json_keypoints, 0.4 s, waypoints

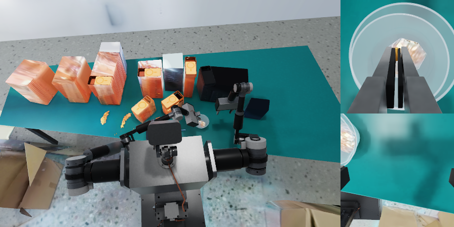R 391 -411 205, -1 1 -100, 1 -100 -1, 82. L 406 -255 109, 6 -62 -78, -99 -10 0, 1. Camera -191 -9 1401, 46 -3 -89, -9 -100 -2
{"right": {"points": [391.9, -412.4, 325.5, 390.8, -359.9, 206.2, 391.6, -461.5, 204.8]}, "left": {"points": [398.7, -180.0, 202.4, 395.7, -256.0, 108.9, 417.0, -253.8, 108.9]}}

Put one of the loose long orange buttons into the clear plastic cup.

{"right": {"points": [390.1, -410.4, 324.6, 388.9, -357.9, 205.3, 389.7, -459.5, 203.9]}, "left": {"points": [397.6, -185.8, 190.5, 395.2, -262.0, 97.4, 415.1, -260.2, 97.5]}}
